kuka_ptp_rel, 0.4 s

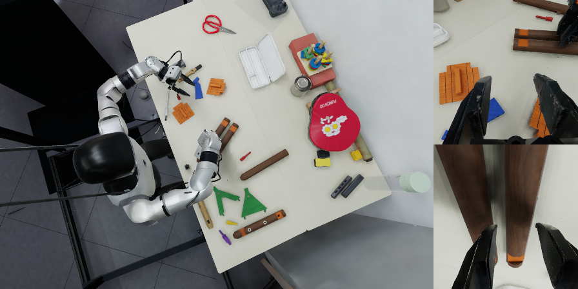R joints -101 -17 100 29 -40 -45 33, 309 40 43, 21 15 -97, -57 83 0, 37. L joints 1 64 16 6 -42 12 -64, 288 252 122, 60 -71 -37, -76 -65 0, 42. Camera 240 -160 1040, 7 17 -98, 93 -37 0

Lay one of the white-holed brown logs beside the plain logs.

R: PTP_REL {A1 -1.27, A2 -0.75, A3 -0.50, A4 -0.37, A5 1.25, A6 -1.09, A7 0.69}
R: GRIP(36.0)
L: GRIP(43.3)
